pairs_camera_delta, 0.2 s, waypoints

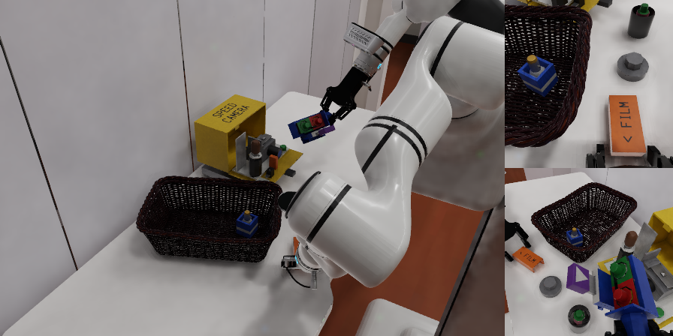R 186 -127 1114, -57 79 21, -55 -56 63, 28. L 107 205 937, 2 32 95, 100 2 -3, 55. Camera 731, 0 -81 -58

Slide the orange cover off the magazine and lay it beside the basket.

R: position x=+0 y=+0 z=+0 rotation rx=+0.0 ry=+0.0 rz=-0.1 grip=-28 | L: position x=+0 y=-6 z=-24 rotation rx=-0.1 ry=+0.0 rz=+0.0 grip=+1
